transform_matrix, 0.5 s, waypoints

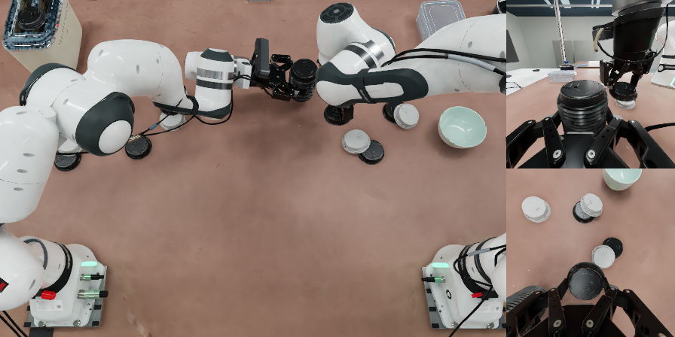R 440 -220 107, -11 -21 -97, -94 -29 17, 76. L 552 -128 102, 1 -97 -22, -100 -1 0, 84. Camera -97 15 1034, 36 1 -93, 0 -100 -1
right matrix: 0.319 -0.942 -0.108 0.440 -0.933 -0.292 -0.210 -0.220 0.166 0.168 -0.972 0.107; gripper: 0.076
left matrix: 0.004 -1.000 0.014 0.552 -0.222 -0.015 -0.975 -0.128 0.975 0.001 -0.222 0.102; gripper: 0.084

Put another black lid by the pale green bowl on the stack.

right matrix: 0.805 -0.593 -0.015 0.485 -0.592 -0.801 -0.088 -0.183 0.040 0.080 -0.996 0.194; gripper: 0.035
left matrix: 0.004 -1.000 0.014 0.552 -0.222 -0.015 -0.975 -0.128 0.975 0.000 -0.222 0.102; gripper: 0.073
